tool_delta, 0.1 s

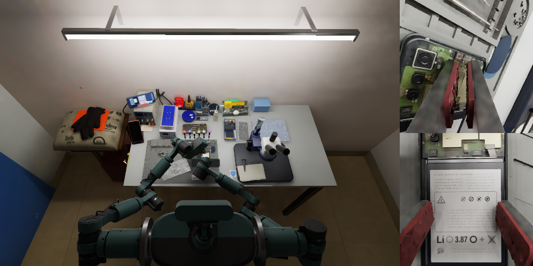R 41 1241 600, -1 92 38, 100 1 0, 46. L 36 1243 688, 53 81 25, 73 -58 35, 5. Camera 1267, 1 83 55, 100 -1 0

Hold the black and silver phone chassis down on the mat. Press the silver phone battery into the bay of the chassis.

R498500505500500500498 L500496501501500500499
